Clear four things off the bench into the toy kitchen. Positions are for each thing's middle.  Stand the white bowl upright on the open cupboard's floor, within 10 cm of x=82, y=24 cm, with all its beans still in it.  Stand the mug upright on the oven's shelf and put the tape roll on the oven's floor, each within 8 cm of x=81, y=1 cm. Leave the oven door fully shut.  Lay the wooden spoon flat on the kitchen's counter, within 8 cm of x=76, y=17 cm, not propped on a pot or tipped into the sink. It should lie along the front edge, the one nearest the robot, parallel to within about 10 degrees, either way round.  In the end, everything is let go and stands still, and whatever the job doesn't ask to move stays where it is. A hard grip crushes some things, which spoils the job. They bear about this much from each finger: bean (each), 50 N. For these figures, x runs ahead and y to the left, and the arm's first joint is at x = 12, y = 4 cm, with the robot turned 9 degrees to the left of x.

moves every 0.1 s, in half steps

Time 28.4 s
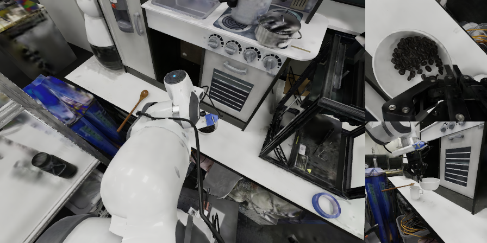C559 R515677348523597505405524478005e484565236

R463502540501478498495
R448502561501468498495
R450504565502468497495
R447506577504466498495
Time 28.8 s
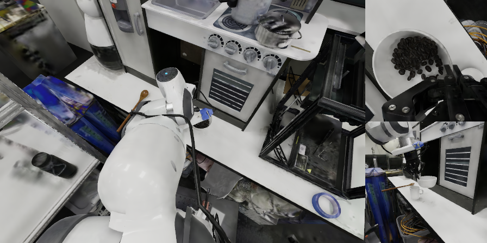C559 R508676352523597508409524466005e485565238

R444510585504462498495
R448510583503464499495
R443512587504462498495
R440512590504460498495
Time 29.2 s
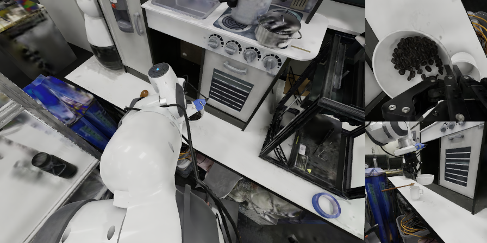C559 R500676361521597513417525450005e485565244

R444512585504462498495
R441512588502460497495
R439512592502460497495
R443510587504462498495
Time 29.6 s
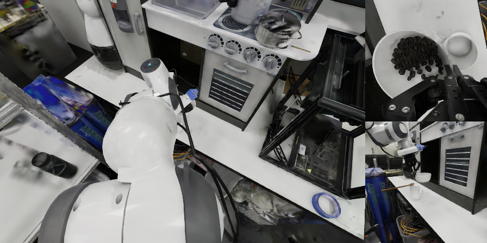C559 R491676371519597517428525435005e486565251

R445512593504462498495
R449514598504462498495
R457514590504468498495
R468518599504474498495
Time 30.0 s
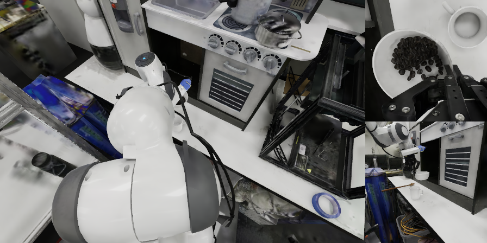C559 R484676381516597520440525424005e486566259

R475520609504478498495
R484518601504482498495
R494522608504486498495
R503524612504490498495
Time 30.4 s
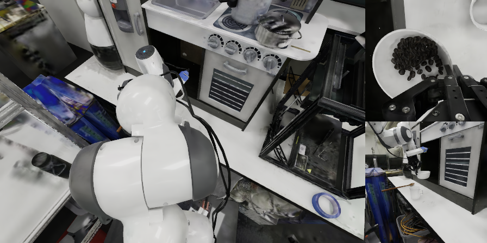C559 R481677392514597522446526420005e487568269

R509524606504494498495
R519526610
R526528613
R527526601
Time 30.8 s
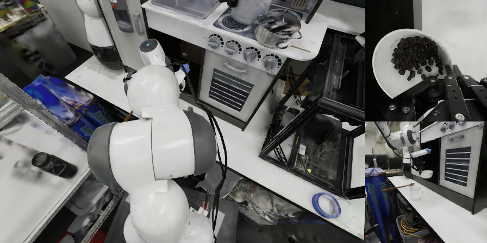C559 R482678405513596523447527419005e488572279

R534528599
R536528593
R533526579
R533528572
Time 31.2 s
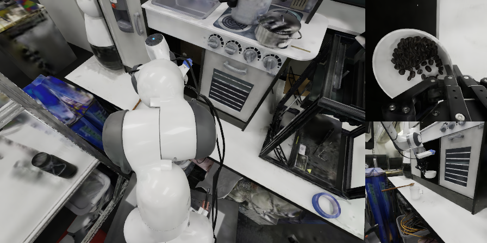C559 R486679415513596523447527419005e490577288

R531528560
R530528555
R529526547
R523524538
